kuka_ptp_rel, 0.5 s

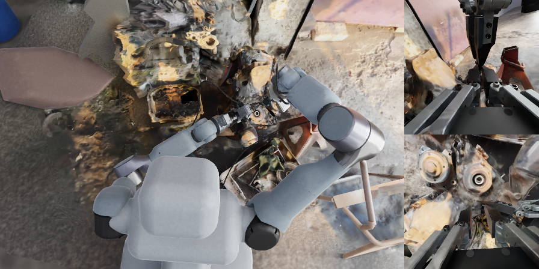R joints -102 -60 40 94 -81 25 28, 539 -282 470, 23 15 -96, -78 62 -9, 22. L joints 31 -82 26 -89 -12 19 4, 538 -274 451, 57 -80 -16, -81 -52 -28, 6. Camera -49 -39 1575, 35 1 -94, 6 -100 1

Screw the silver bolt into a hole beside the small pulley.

R: PTP_REL {A1 -0.01, A2 -0.06, A3 -0.04, A4 0.09, A5 0.02, A6 -0.26, A7 -0.20}
R: GRIP(0.0)
L: PTP_REL {A1 -0.69, A2 0.40, A3 0.92, A4 0.01, A5 -1.14, A6 -0.07, A7 -0.91}
L: GRIP(0.0)
